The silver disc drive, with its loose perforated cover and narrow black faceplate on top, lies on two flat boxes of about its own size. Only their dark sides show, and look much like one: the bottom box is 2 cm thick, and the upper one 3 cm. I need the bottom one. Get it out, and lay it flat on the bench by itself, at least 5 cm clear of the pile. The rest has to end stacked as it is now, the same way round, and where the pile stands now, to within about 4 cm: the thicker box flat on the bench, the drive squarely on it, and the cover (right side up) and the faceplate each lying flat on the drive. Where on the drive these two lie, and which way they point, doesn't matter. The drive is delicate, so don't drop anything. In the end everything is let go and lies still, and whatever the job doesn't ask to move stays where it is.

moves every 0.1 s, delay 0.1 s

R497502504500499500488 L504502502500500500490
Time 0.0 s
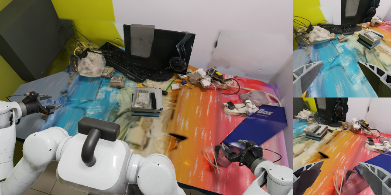C556 R597707327478560577597503526079e551685232 L378705385550558564580498439079e361699273

R494503508501499500488 L507503504500501500490
R486507518501497501482 L517507509500502500484
R479510526502495501488e504498503 L523511513501503500489
R471516537502493501482e507499506 L535517517501505499483
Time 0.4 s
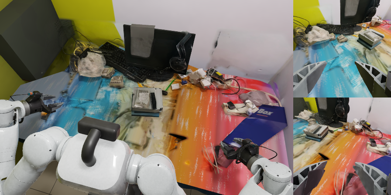C556 R592709333475558577596503529058e552686233 L384708388551557564578498438060e361700275

R466522541502492501487 L541521520501505499488e495505514
R463524545503491502481 L548524521501506498483e493504517
R463524546503491502487 L549527519500507498489
R463524546503491502482 L549528518500507499484
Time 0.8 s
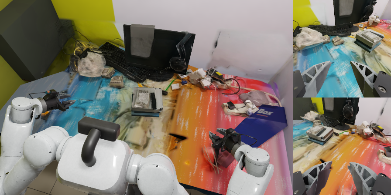C556 R581717348467556576593503537038e555687237 L398716396556556562575499434042e360703280

R463525546503491502488 L548528519501507499489
R463527546503491501482 L549530517501507498483
R465528544503491501487 L548531515501507498488
R465528543503491502482 L548532513501506499485
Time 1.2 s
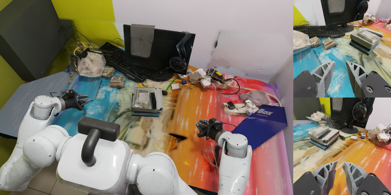C556 R565729369456551574587502550012e564688250 L419729404562554557568499427018e360708292

R467529543502491502488 L548532512501506499490
R467530543502491501500 L549533509500507499487
R468530544503492501500 L548534508500506499492
R468529545504492501500 L547534508501506499500
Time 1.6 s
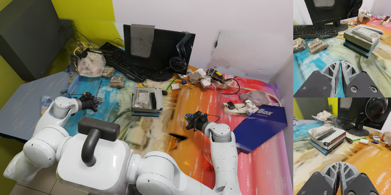C556 R554741383448548570581503558000e569690264 L435740409566553553563499422000e362713300

R466528546505492502500 L548535507501506498500
R467527545505492502500 L545535507500506499500
R467529543504492502500 L543535506500506499500
R472526536503494502500 L534529507501505499500
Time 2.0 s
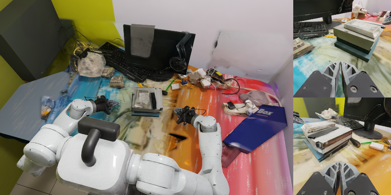C556 R539756401438544565573500569000e562705284 L455755412572551548556500417000e370719310

R477523529502495502500 L527526505500504499500
R486516518501497501500 L517517504
R490510512501498501500 L512511502
R496504505 L506504501
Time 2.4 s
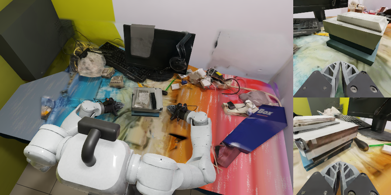C556 R533762409434541563569500572000e556710295 L462763414574550545553499415000e375722314

R498502502 L502501500
hold
hold
hold
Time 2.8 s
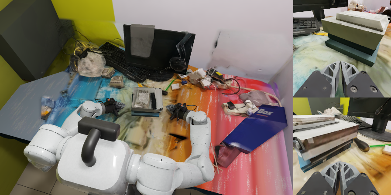C556 R532763410434541563569500572000e555711298 L463763414574550545553499415000e376723315

R493504505 L506503505
R487507510 L511505510
R482508513 L516506512
R482508513 L517506513
R482505510 L517505509
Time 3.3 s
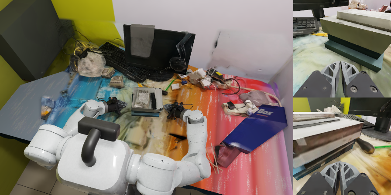C556 R526767414434541563569500573000e552713301 L468766418574550545553499415000e380724319

R482503507 L516503505
R485501504 L514501501
R486500501 L512500499
R488500499 L505499499
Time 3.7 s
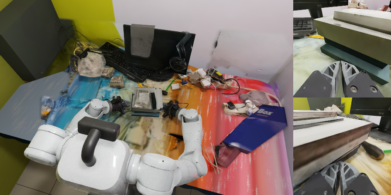C556 R521767416434541563569500572000e550714302 L473766419574550546553500415000e384726321

R487500498 L500499498
R476499498 L490499498
R466499497 L481499497
R456498496 L471499498
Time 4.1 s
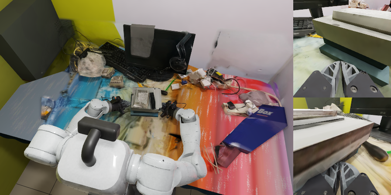C556 R518767416436542564570499571000e549715301 L470766419573550546553500415000e382725320

R453498495 L467499497
R451498495500498502500 L464499498
R451499495500498502500 L465499498
R451499495500497502500 L465500498
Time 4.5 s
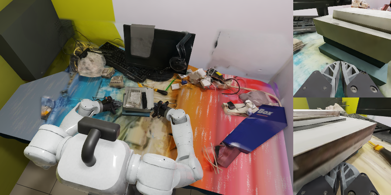C556 R504767416436542564571499571000e545719299 L456766419573550546553500415000e375722317

R451498495500497502500 L464500497
R451497495 L464500497
R450497494 L464501498
R451497494500499502500 L464501499500502500500
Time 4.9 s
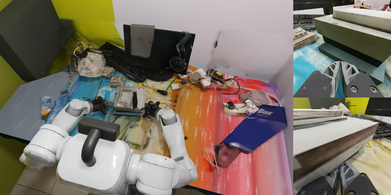C556 R487767416436542564570499571000e539722298 L439766418573550546553500415000e368717314

R451498494 L464501499
R450497493500499502500 L464501500
R451497494500500502500 L464500500500502499500
R451496494 L464501500
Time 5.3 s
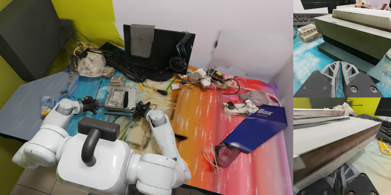C556 R474767415437542565572499570000e533725298 L426766419574550544551501414000e363714314

R451496494501497502500 L464501500
R457496495501494502500 L470501499
R463496495501492503500 L475500499499501500500
R483498497501490503500 L484500499
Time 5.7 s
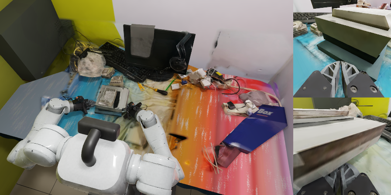C556 R458767414434541563569499573000e527726300 L411766419575550544550500413000e359711314

R499500498501489502500 L489500500
R514498500501491501500 L494497501
R522496501500492500500 L493495502
R518490501500493500500 L495489502
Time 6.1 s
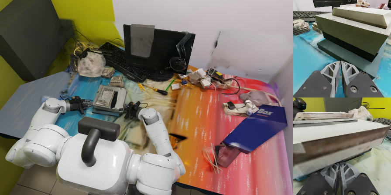C556 R460767412424538552557501582000e529725304 L408766419575550543549500413000e358709315

R511485503501495501500 L497485501
R504488502501497501500 L499488500
R503493502 L499492500
R502497501 L500497499
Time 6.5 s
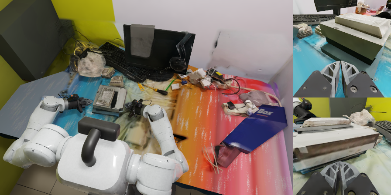C556 R462763413421537549552500585000e532723306 L407762419575550543549500413000e357708314

R501497501
R501498501
R501498501
hold
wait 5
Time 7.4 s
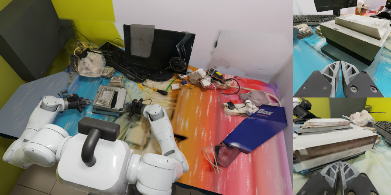C556 R462762413421537549553500585000e532723307 L407761419575550543549500413000e357708315

R499500503 L507500505500501500500
R497499507 L514500510500503500500
R495499509 L520501511500503500500
R494499508 L521502510500503500500
R493500504 L520501505
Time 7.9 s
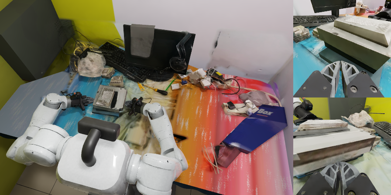C556 R461761416421537549553500585000e531722309 L414761423577550540546500411000e359709319

R493501502 L517500501
R495501500 L512501498
R497501499 L508501498
R505501498 L513501497
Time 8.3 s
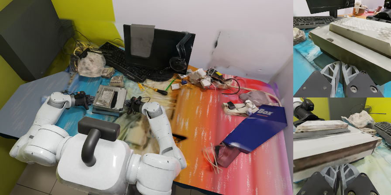C556 R460761417421537549553500585000e530722310 L418761423577550540546500411000e361711320

R513501498 L521501495
R523501498500499500500 L530500492500499499500
R527501498 L534501490
R530501499 L536501489500499499500
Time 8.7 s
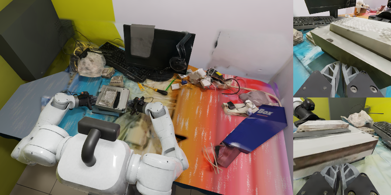C556 R466761416421537548552500586000e532722309 L424761423575551542549501413000e362712318

R529501499500499500500 L536500490
R527501499 L536500491
R524500499 L535499492
R520503498500501500500 L532498493
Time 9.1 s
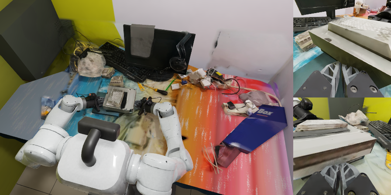C556 R479761415420538547551500586000e537720308 L437761421574551544551501414000e366716316

R518506498 L532496492
R517510497 L531497493
R517511497 L530499493
R516507498 L529500493
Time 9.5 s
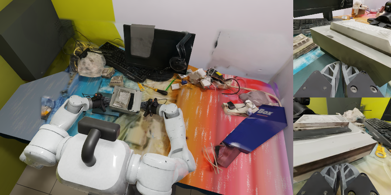C556 R487765415421538548552500585000e539719307 L444760420574551544551501414000e369718317

R517504498 L529500492
R515502497 L529499492500501498500
R512501498 L528498493
R510499499 L526497494
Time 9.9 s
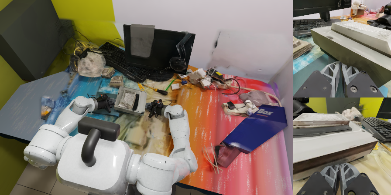C556 R495766414421538548552500585000e541718308 L453760419574551545552501414000e373721317

R510499499501498501500 L526497493499501499500
R510498499 L526499492
R511498500 L526500492
R510499500 L526502492500501498500
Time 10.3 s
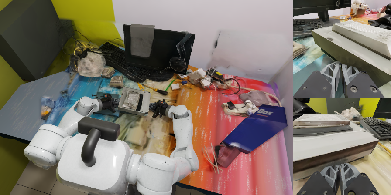C556 R501767413421538548552500586000e543716309 L458761418573552545553501415000e376723317

R509499500 L526502494
R510499501 L526504493501501498500
R511499500 L525504493501501498500
R516500501500500501500 L526504492500500498500
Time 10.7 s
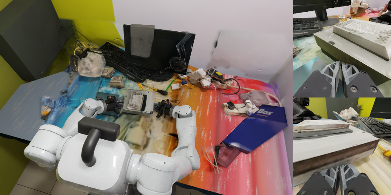C556 R507766414421538548552500586000e544715310 L464763418572551547554502416000e380725317

R519500501 L526505491
R521500502 L528503491499500498500
R521500503 L529502492499499499500
R520500503500499500500 L527500493499499499500
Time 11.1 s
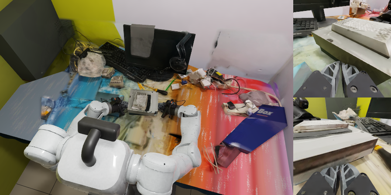C556 R515767414420537547551500586000e545712313 L472765417571551549557501418000e385727316

R518500503 L524499494500499499500
R516500503 L511499497
R515500502500502500500 L499500498
R514500502500504500500 L490499500
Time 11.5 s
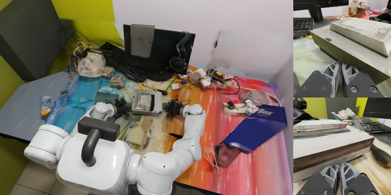C556 R522766415420537547551500586000e546709318 L477765415571550550558500418000e388728315

R514501500500504500500 L487497501
R509502499 L492497501
R504502499 L496498500
hold
